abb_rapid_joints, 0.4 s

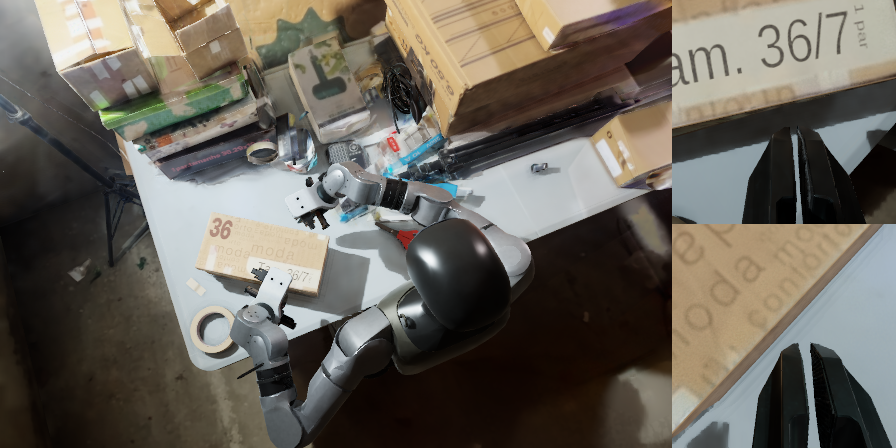R joints -79 3 44 40 4 39 57, 291 154 107, -4 64 -77, 99 12 5, 4. L joints 36 61 43 -39 -21 48 -69, 147 246 109, 30 -40 -87, -75 -67 5, 2. Camera 4 187 1072, 25 -10 -96, -39 -92 0
T_ROB_R: MoveAbsJ [-78.7,3.3,44.4,40.3,4.4,38.8,57.4], vmax, fine, tool0;
T_ROB_R: g_MoveTo 4.3;
T_ROB_L: MoveAbsJ [36.2,60.8,43.4,-38.9,-20.9,47.8,-69.0], vmax, fine, tool0;
T_ROB_L: g_MoveTo 1.8;

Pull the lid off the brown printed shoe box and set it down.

T_ROB_R: MoveAbsJ [-75.0,5.4,46.0,36.7,3.3,41.3,54.5], vmax, fine, tool0;
T_ROB_R: g_MoveTo 3.2;
T_ROB_L: MoveAbsJ [29.6,62.7,34.9,-39.4,-20.7,51.2,-63.8], vmax, fine, tool0;
T_ROB_L: g_MoveTo 2.9;
